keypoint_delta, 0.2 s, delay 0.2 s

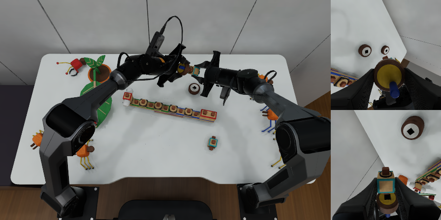R 128 693 443, -57 61 55, -26 50 -82, 31. L 69 668 442, 65 68 34, 46 -71 54, 52. Camera 854, 1 93 38, 100 -1 0

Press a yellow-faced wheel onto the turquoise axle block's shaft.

R492498498493515474508484525 L500500500481528480519470523
